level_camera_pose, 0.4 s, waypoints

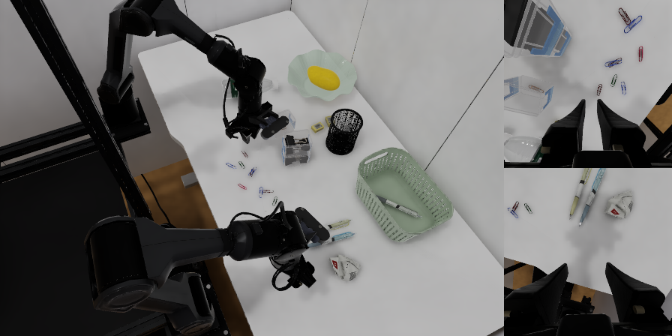R 67 775 267, 9 99 15, 66 5 -75, 63. L -12 823 634, -2 100 0, -74 -2 -67, 19. Camera 883, -1 84 54, 100 1 0
R517694317509599515566505425063 L497706409498600500426498433019

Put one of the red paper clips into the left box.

R517694317509599514566505425064 L494706405499600500414499450019
